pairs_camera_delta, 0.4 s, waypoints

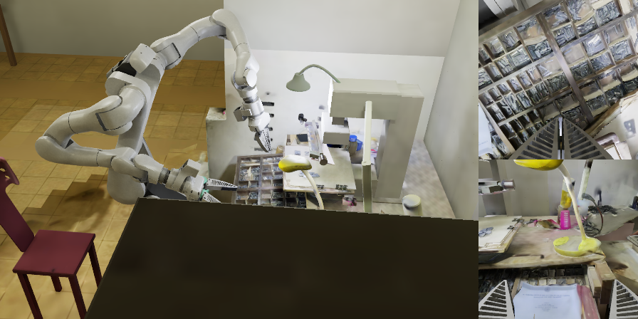R -26 143 1673, 93 34 12, -11 58 -81, 119. L 119 -44 1992, 31 81 50, 50 -59 64, 3. Camera 1217, 0 -83 -56

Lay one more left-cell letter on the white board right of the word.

L: position x=+38 y=-18 z=-48 rotation rx=-5.3 ry=-10.5 rz=-10.7 grip=-3
